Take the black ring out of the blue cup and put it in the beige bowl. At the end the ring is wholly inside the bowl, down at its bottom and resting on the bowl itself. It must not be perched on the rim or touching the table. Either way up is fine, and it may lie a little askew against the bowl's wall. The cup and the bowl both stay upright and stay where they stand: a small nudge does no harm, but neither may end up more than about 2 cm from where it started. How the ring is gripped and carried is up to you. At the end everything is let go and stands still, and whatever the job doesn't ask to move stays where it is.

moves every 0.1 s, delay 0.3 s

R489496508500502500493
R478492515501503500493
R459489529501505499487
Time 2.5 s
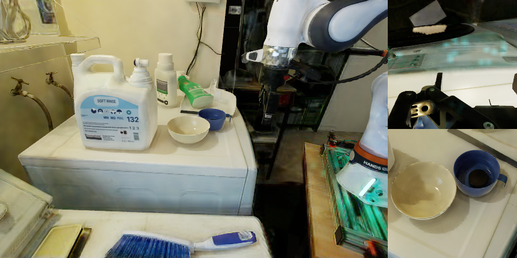C529 R558569388499600497483497401087e668458366

R445488541502507498492
R435493551502508497487
R430499555502509496493
R432510553502508496491
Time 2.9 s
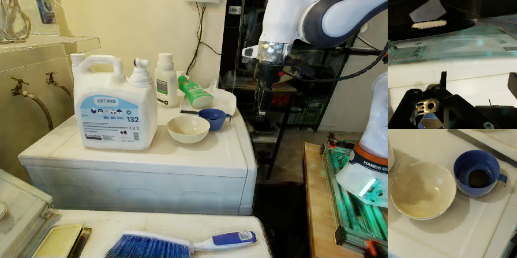C529 R552566390497600497482497402075e663458368

R435517549501508495500
R449522539501506496500
R460524530501504497500
R476517520501502498500
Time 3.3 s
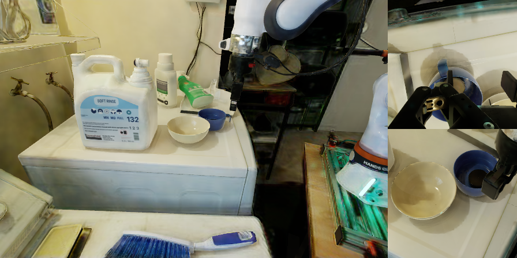C529 R534564404497600499475498403062e645456373

R487509513
R494501509
R498497508
R500497507
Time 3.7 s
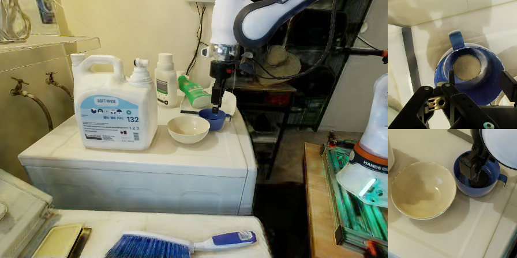C529 R523571411500600498472498404060e630459379

R501498507
R502499507
R502499506
R502499504
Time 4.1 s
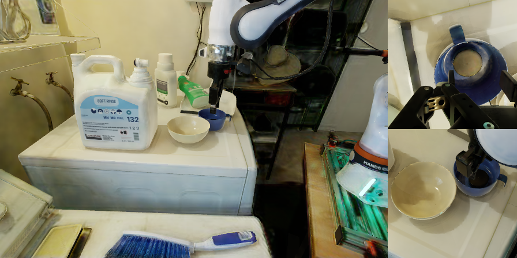C529 R521571412499600498472498404060e628459380

R502499504
R501499503
R501499502
R501499502
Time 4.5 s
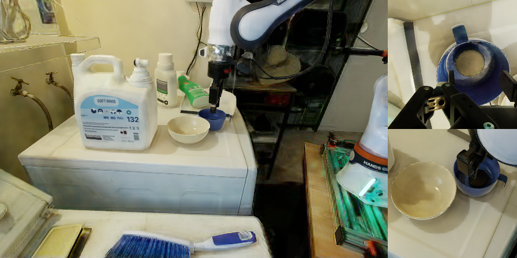C529 R522571412499600499472499404060e628459380

R501500502
R501500502
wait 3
R499511500
R498520500
R497524499
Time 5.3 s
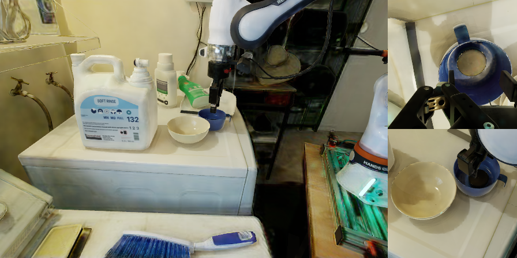C529 R522571413500600499472499404060e628459380

R497527499
R498525499
R499522499
R500518498
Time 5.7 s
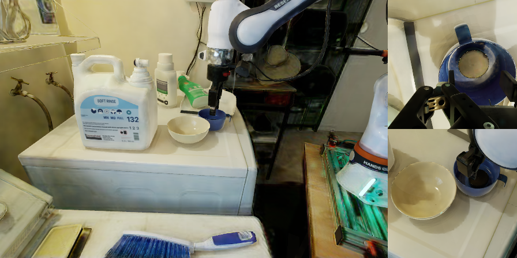C529 R521575413500600499472499404060e626460380

R501515498
R501513498
R501512498
R501513498
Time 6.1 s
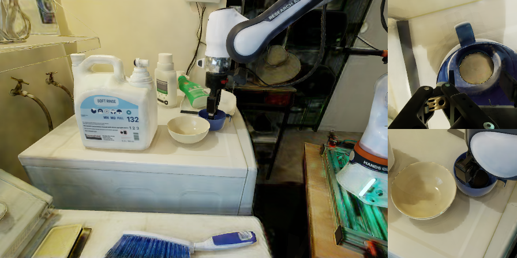C529 R521581413501600499472499404060e623461382

R501511498
R502509498
R502506498
R502504498
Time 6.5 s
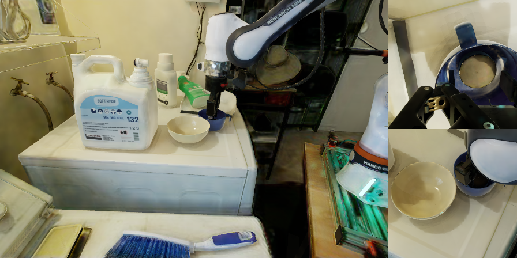C529 R521583413500600499472499404060e622462382

R501503498
R501503499
R502503499
R502503499
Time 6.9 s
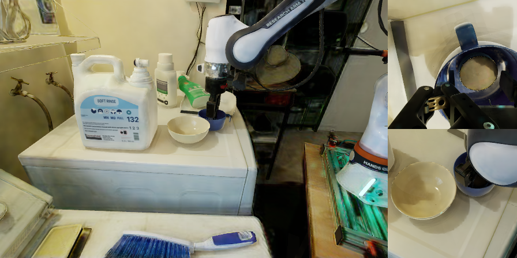C529 R521584413500600499472499404060e621462382

R502502499
R501502499
R501502499
R501502499
R501502499
R501502499
R501502499
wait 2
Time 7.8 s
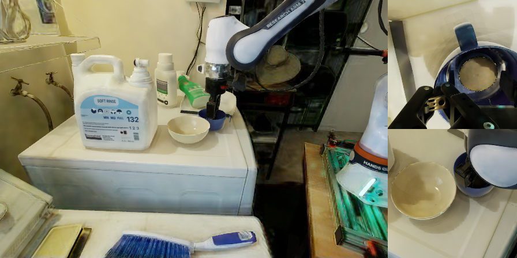C529 R521585413500600499472499404060e621462382

hold
hold
R501499500500500500460
R501499500500500500460
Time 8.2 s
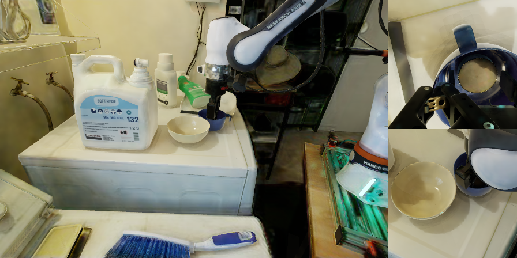C529 R521585413500600499472499404060e621462382

R501499500500500500462
R501500500500500500470
R501488500500500500471
R501476500500500500471
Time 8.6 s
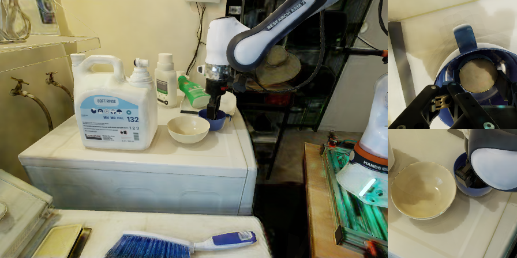C529 R521585413500600499472499404049e621462382

R500455500
R500437499
R490435486
R480440474
